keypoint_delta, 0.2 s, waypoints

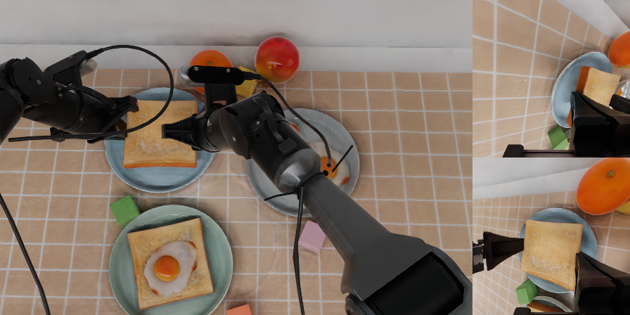R -63 713 296, -35 88 31, 93 32 15, 0. L -185 714 303, 39 91 14, 90 -41 17, 0. Camera 757, -1 94 34, 100 1 0

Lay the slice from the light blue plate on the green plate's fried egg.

R484459489491495501491496503 L511467496507496500507498500
